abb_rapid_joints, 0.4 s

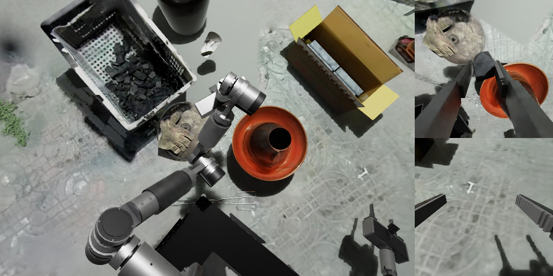R joints 112 -78 -87 -76 16 53 -8, 646 -388 195, 72 1 -69, 0 -100 -1, 92. L joints -133 -102 91 -98 17 138 -65, 529 403 395, 5 6 -100, 93 -36 2, 27. Torso joints 44. Base. Camera 339 303 1238, 9 7 -99, 63 -77 0
T_ROB_R: MoveAbsJ [111.9,-77.9,-86.6,-75.5,16.3,52.7,-7.9], vmax, fine, tool0;
T_ROB_R: g_MoveTo 92.0;
T_ROB_L: MoveAbsJ [-132.6,-101.8,91.2,-98.1,17.3,138.0,-64.7], vmax, fine, tool0;
T_ROB_L: g_MoveTo 27.1;
Set_torso [44.0];
Set_base [0.0,0.0,0.0];

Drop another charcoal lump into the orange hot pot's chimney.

T_ROB_L: MoveAbsJ [-133.9,-113.3,99.6,-88.1,19.7,133.1,-71.7], vmax, fine, tool0;
T_ROB_L: g_MoveTo 0.0;
Set_base [-0.1,0.0,0.0];
